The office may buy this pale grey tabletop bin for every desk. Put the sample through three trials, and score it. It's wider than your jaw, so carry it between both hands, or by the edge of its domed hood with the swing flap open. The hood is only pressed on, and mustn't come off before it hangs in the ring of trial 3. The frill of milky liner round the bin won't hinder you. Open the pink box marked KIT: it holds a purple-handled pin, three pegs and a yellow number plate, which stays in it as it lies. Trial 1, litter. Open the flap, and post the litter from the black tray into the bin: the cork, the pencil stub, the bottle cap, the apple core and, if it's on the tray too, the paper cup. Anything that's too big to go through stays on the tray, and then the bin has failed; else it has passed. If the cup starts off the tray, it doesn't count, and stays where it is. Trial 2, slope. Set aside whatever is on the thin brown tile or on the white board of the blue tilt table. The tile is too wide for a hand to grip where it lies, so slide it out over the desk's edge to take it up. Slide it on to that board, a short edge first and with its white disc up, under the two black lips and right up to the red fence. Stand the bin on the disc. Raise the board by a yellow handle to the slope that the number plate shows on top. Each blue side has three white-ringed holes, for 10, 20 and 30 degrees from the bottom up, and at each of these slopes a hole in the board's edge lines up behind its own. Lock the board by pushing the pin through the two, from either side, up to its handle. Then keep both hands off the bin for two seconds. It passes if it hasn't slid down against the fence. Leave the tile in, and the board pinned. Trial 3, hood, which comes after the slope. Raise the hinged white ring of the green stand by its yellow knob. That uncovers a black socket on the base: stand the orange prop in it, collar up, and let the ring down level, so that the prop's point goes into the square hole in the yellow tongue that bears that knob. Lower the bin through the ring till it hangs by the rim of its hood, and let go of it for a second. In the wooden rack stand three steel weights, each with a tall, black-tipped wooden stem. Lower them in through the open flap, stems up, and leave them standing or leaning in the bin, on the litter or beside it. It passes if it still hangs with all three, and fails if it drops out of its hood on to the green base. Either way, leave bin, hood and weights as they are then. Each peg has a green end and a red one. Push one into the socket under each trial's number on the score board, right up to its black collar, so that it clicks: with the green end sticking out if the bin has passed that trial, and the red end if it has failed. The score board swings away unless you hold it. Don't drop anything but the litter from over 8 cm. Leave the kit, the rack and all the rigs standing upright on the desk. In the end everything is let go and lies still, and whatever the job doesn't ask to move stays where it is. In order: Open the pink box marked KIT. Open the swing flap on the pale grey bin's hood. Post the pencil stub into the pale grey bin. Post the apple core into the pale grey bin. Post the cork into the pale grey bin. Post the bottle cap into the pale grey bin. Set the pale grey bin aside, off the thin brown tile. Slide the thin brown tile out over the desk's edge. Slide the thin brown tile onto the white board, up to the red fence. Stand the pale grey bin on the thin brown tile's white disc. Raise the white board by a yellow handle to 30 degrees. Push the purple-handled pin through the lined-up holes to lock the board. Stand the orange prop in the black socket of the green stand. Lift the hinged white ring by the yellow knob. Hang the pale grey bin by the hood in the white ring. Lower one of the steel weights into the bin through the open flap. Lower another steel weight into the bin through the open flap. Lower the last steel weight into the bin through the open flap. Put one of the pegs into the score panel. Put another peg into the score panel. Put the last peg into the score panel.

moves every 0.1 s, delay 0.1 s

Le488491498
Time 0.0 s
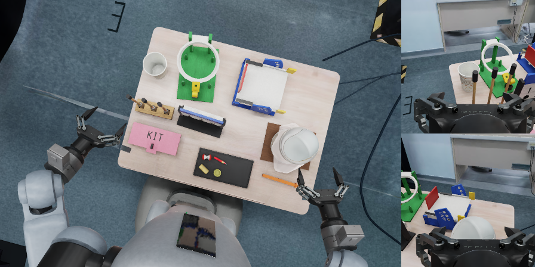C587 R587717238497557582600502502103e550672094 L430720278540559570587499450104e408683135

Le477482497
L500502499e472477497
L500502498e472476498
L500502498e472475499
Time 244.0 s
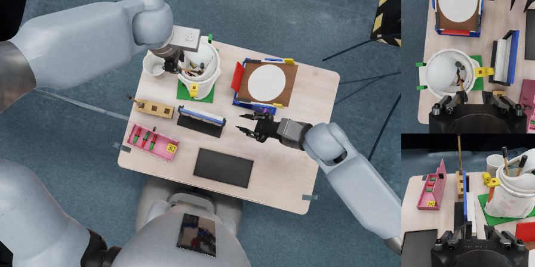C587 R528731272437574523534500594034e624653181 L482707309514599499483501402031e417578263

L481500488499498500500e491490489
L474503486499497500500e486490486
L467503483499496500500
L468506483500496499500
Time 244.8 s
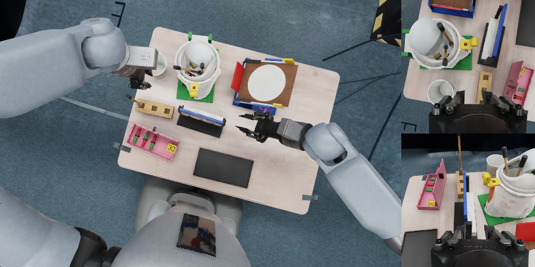C587 R528731272437574523534500594034e624653181 L459711299515599499491501400031e400575252

L474507489500497500500
L469510487499496500500
L483506490
L486504493500498500500
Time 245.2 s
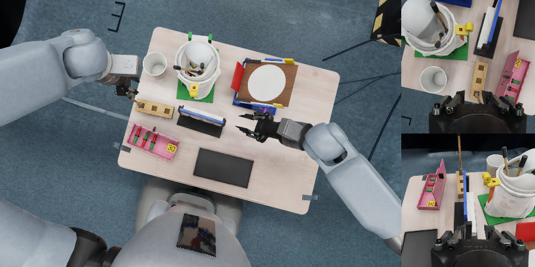C587 R528731272437574523534500594034e624653181 L450713295514599499496500400031e395575248

L485504494
L484506493499498500500
L488504494
L490503496500498500500
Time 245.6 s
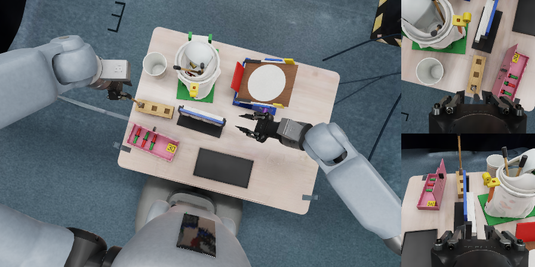C587 R528731272437574523534500594034e624653181 L444715293514599500498500400031e392576245

L493503496
L494503497
L495503497
L496503498
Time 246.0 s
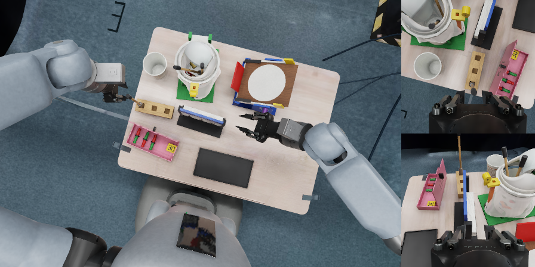C587 R528731272437574523534500594034e624653181 L441716292514599500499500400031e390576244

L496503498500499500500
L495503498
L497502498e492506498
Le493506499
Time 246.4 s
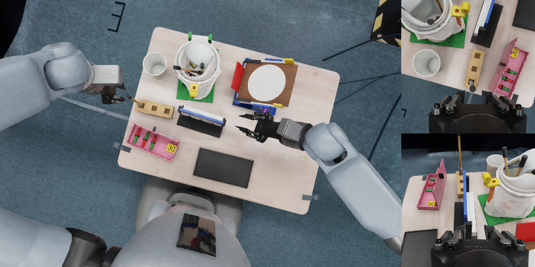C587 R528731272437574523534500594034e624653181 L439718291514599500500500400031e389577243

hold
hold
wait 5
L501507501
L502514501
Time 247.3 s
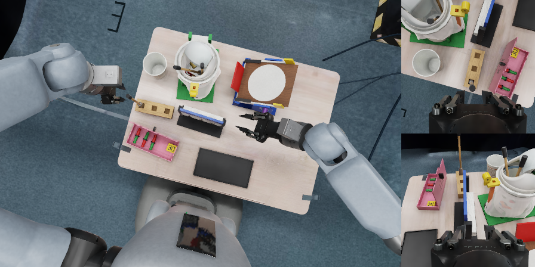C587 R528731272437574523534500594034e624653181 L440718291514599500500500400031e387578243

L501511501
L501509502
L502509504
L501510502
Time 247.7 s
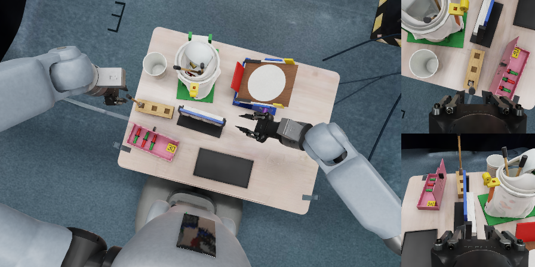C587 R528731272437574523534500594034e624653181 L440723291514599500500500400031e388581246

L500506502
L500505502
L500506502
L501507502
